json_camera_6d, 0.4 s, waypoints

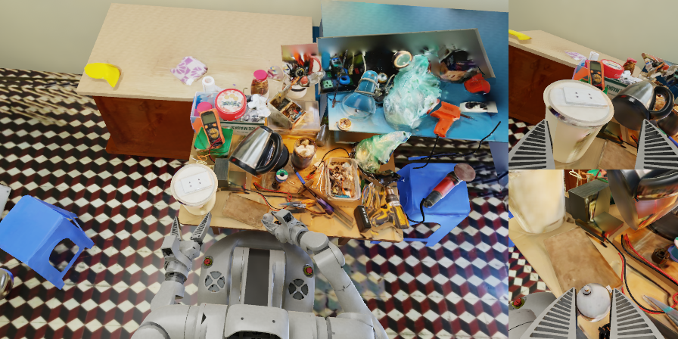R 60 201 1384, -47 -16 87, 76 -57 31, 46. L -221 172 1208, 9 -67 74, 95 -16 -27, 119. Camera 1403, 2 -45 -89
{"right": {"position": [0.060, 0.201, 1.384], "rotation": [-0.445, -0.805, -0.393, 0.762, -0.571, 0.306], "gripper": 0.046}, "left": {"position": [-0.221, 0.172, 1.208], "rotation": [-0.300, -0.723, -0.623, 0.950, -0.163, -0.268], "gripper": 0.119}}

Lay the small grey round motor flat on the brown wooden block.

{"right": {"position": [0.028, 0.193, 1.386], "rotation": [-0.488, -0.769, -0.413, 0.705, -0.627, 0.333], "gripper": 0.036}, "left": {"position": [-0.221, 0.172, 1.208], "rotation": [-0.300, -0.723, -0.623, 0.950, -0.163, -0.268], "gripper": 0.119}}
